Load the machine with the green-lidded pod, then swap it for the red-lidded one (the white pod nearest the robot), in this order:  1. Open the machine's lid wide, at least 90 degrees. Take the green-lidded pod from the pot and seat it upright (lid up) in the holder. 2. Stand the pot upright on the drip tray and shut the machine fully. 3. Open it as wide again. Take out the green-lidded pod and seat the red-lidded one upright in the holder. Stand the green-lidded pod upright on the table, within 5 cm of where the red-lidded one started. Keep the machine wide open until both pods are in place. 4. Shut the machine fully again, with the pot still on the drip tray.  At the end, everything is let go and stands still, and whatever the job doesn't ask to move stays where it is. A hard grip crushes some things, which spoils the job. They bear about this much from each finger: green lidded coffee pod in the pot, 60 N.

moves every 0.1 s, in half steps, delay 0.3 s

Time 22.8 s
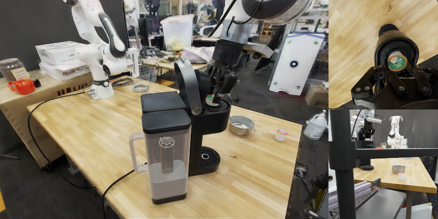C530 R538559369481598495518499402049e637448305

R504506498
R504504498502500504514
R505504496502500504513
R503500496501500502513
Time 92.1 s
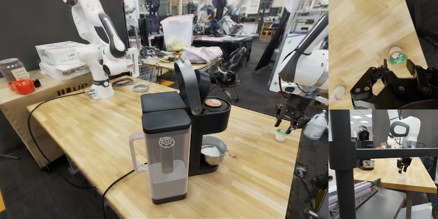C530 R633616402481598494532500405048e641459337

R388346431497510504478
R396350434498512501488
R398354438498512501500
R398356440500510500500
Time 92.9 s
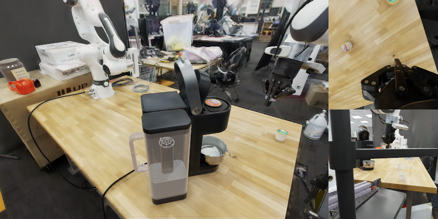C530 R599577390477597494528500404000e652445305

R397362460500512496500
R395366461500512496500
R392370463499512494500
R384380464499512494500
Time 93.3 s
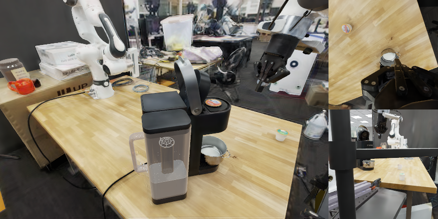C530 R580555381475597494525500403000e658444295

R376388468499512494500
R367402472501510488500
R359416478502508481500
R348432483503508474500
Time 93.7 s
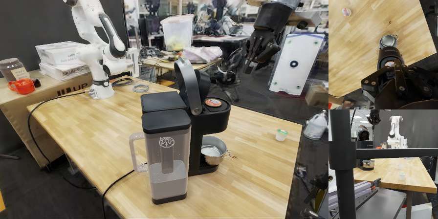C530 R561536373473596494522500402000e657444292

R337442488502508472500
R329454494502508472500
R323460500503508474500
R325466503505508473500
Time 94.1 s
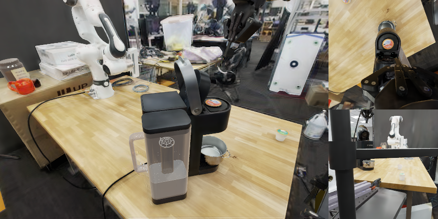C530 R541523366478597496521501402000e650445295

R327466504506508475500
R342480506506510475500
R354490509507510477500
R392526520505512482500
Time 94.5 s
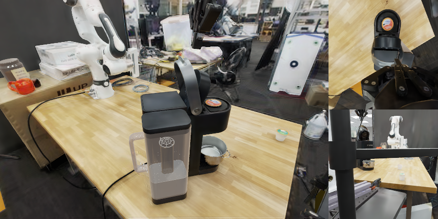C530 R521517361487599497522500403000e635448305

R424552527506512490500
R466570531506512493500
R501576530506512495500
R514572529508510498500
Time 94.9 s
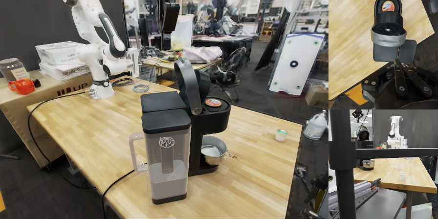C530 R499517357498600497523498403000e613461315

R523572525509510500500
R523548520509510500500
R523524516509508500500
R519500513507508501500
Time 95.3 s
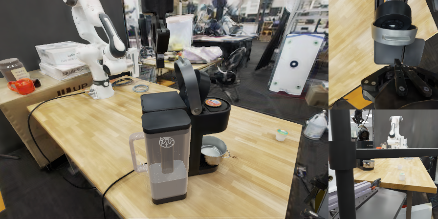C530 R497530359501600496522496403000e608465317

R515490513507508501500
R513488514508508503500
R510492513507508501500
R510496511507506501500
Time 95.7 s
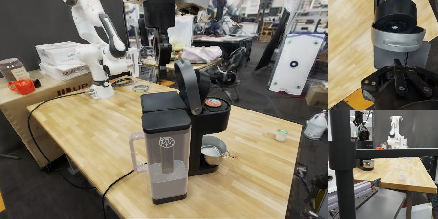C530 R498536360501600496521496402000e609464317

R508498507506504499500
R504500505
hold
hold
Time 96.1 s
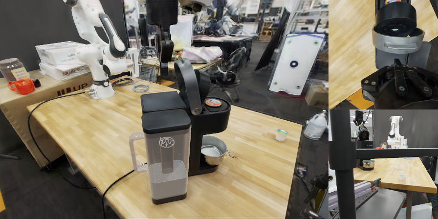C530 R499534361500600499519499402000e610463316

R496502500
R496500500
R496500500
R496500500
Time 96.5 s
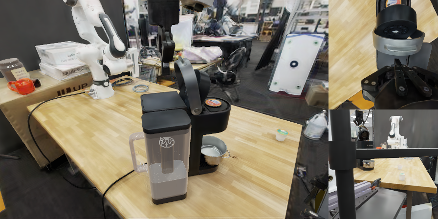C530 R500534362500600500518500402000e612462316

R496500500
R496500500
R496500500
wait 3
R511494504
R523488507
R542480509498500505500
R561474511497500508500
R585472511494500516500
R603476507493498523500
R615486505491496528500
R631496502492496530500
R643508503491496533500
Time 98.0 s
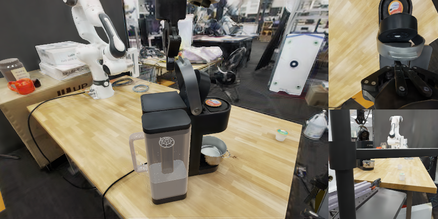C530 R504531364498600501517501401000e615459315

R648522503491496537500
R645538502492498539500
R640550500491498542500
R627558497493498541500
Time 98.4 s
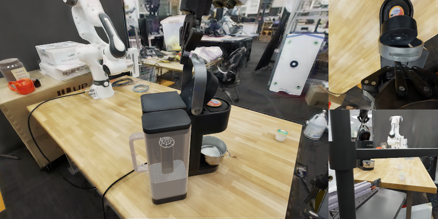C530 R515528367478598497517500401000e632450308

R615560494493498541500
R599560493494498538500
R586558490496498537500
R574556492497498537500
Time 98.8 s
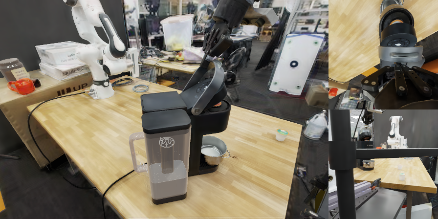C530 R530533370458590492517499402000e645445301

R565554492497498537500
R554550492498498534500
R548548493498498529500
R532530494500498520500
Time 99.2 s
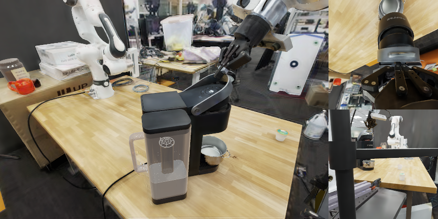C530 R540541371444582488517498402000e652445298

R518514491503498512500
R505500491503498507500
R498492490503498507500
R498492492503500507500
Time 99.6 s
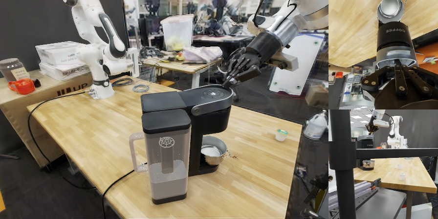C530 R548549372433573486518498402000e654445299

R499492494503500507500
R504494494
R505496496
R505496496
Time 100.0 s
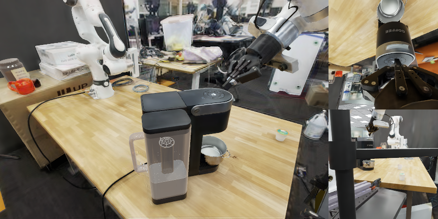C530 R547550371433573486518498402000e654445299

R504498498
hold
hold
hold
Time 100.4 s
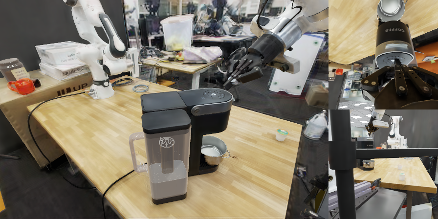C530 R548549370431571487518500402000e655444298

hold
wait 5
R526484508501500493540
R554466512501500488540
R587442516502500481540
